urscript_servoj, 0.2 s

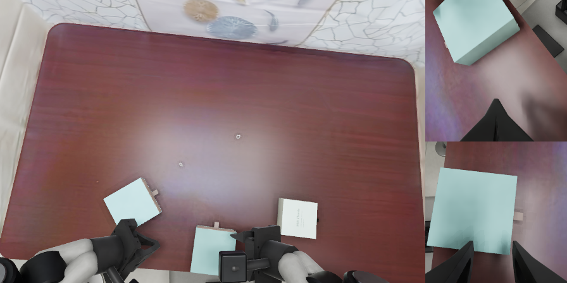R joints -27 58 -80 -135 8 40 -15, 215 3 70, 5 55 -83, 100 -8 1, 35. L joints -7 90 -45 -123 -27 -34 -28, 227 172 65, -9 -63 -77, -71 58 -39, 0. Camera 347 67 590, 17 -5 -98, -6 -100 4
servoj([-0.4707, 1.0135, -1.3960, -2.3481, 0.1461, 0.7019, -0.2532]) # right
rq_move(155) # right
servoj([-0.1217, 1.5655, -0.7875, -2.1400, -0.4722, -0.5908, -0.4966]) # left
rq_move(255) # left

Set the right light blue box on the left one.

servoj([-0.4514, 1.0688, -1.4146, -2.3773, 0.1511, 0.6875, -0.2075]) # right
rq_move(152) # right
servoj([-0.1163, 1.5436, -0.7957, -2.1602, -0.4849, -0.5724, -0.5094]) # left
